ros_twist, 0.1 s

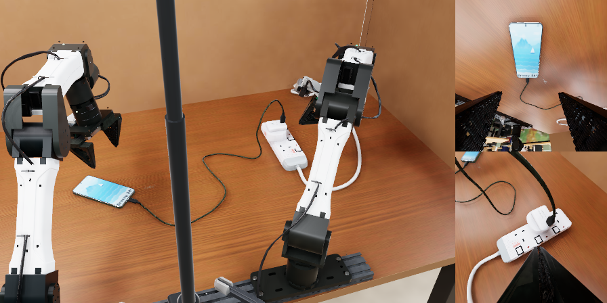R 433 -437 101, 35 57 -74, 85 -53 -1, 0. L 404 99 128, -15 -18 -97, 78 -63 -1, 88. Camera -551 63 820, 76 -22 -61, -28 -96 0

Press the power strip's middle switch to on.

right_twist: {linear: {x: 0.000, y: 0.000, z: 0.000}, angular: {x: 0.00, y: 0.00, z: 0.00}}
right_gripper: {position: 0.000}
left_twist: {linear: {x: 0.002, y: 0.002, z: 0.010}, angular: {x: 0.00, y: 0.00, z: 0.00}}
left_gripper: {position: 0.088}
